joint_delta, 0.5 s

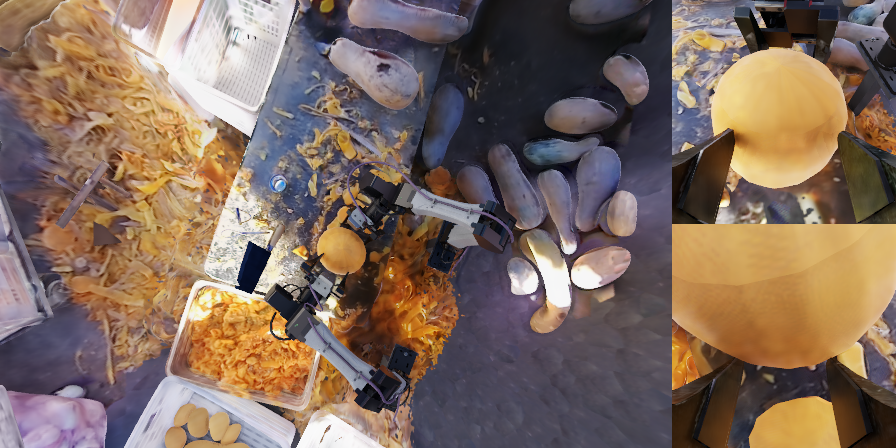R joints -3 83 51 -27 -59 -48, 309 -134 132, 31 85 -44, 91 -39 -11, 70. L joints -16 112 98 -59 79 73, 340 -14 222, -22 -96 -18, -97 22 2, 87. Camera 328 -4 1307, 5 -12 -99, -92 -39 0

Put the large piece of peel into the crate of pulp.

R454459483488486453499 L509519518490438508500
